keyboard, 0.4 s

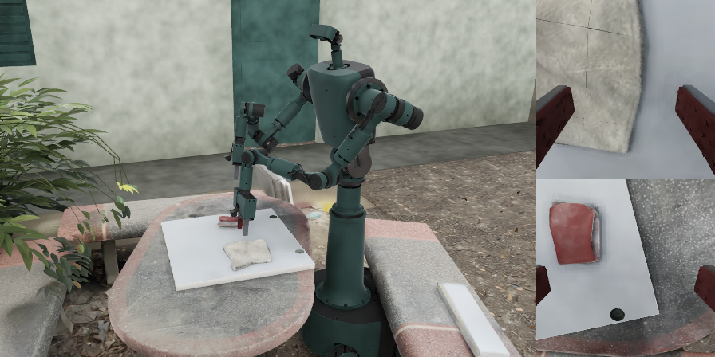R -134 688 1949, -11 99 -6, -1 6 100, 86. L -97 816 1675, -8 99 -8, -35 5 94, 60. Camera 902, 0 34 94, 100 0 0

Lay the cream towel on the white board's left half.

L> d40 r70 s36 x1
